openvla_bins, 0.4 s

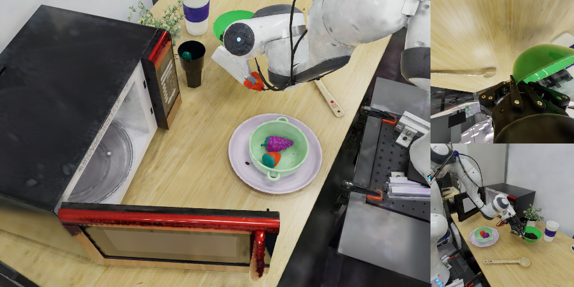R 132 -295 1208, 23 -22 95, -76 -65 3, 5. Camera 972, 0 -54 -84

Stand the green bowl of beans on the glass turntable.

133 148 100 128 113 104 0
